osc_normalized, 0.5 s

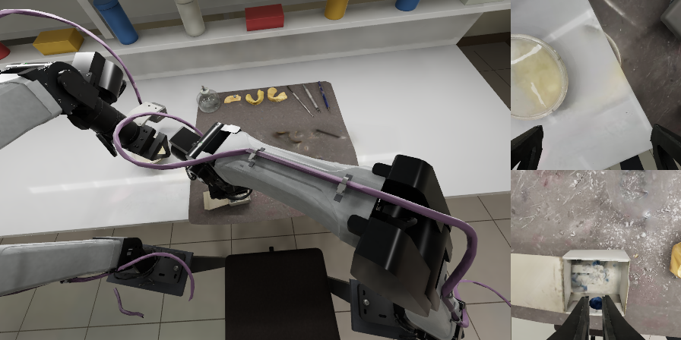R 216 108 70, 14 5 -99, 39 -92 1, 9. L 274 331 138, 16 -5 -99, -28 -96 0, 79. Camera 55 -5 557, 41 12 -91, 15 -99 -7

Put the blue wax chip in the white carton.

[-0.006, 0.007, -0.256, -0.001, 0.000, 0.000, 0.92, 0.000, 0.000, 0.000, 0.000, 0.000, 0.000, -0.79]
